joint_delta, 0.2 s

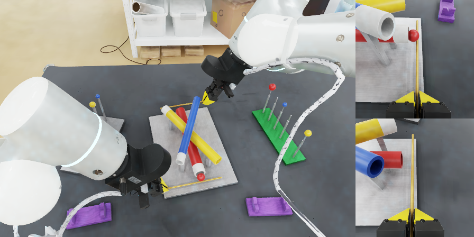R joints 17 -61 -4 75 -13 35 -75, 732 -75 44, -10 48 -87, 98 19 0, 3. L joints 7 -40 1 119 49 68 41, 449 62 32, 8 -48 -87, -98 -19 1, 4. Camera 183 23 592, 66 -1 -75, -2 -100 -1

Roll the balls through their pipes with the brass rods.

R498498499504499504498497 L500500500500500500500496
